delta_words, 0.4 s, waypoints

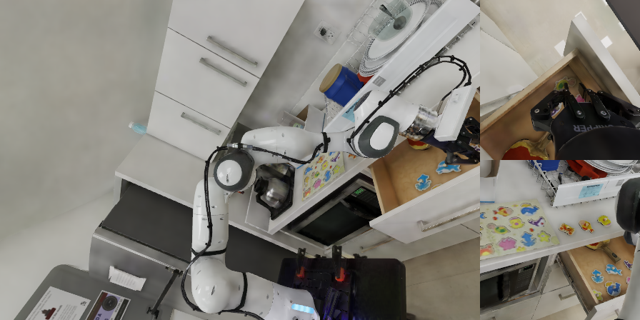R 121 660 558, 10 95 -29, -90 -4 -43, 31. Camera 567, -32 16 93, 46 89 0

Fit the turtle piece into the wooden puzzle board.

R right 10 down 19 away 1 tipaway 1 cw 1 tipright 2 open 1
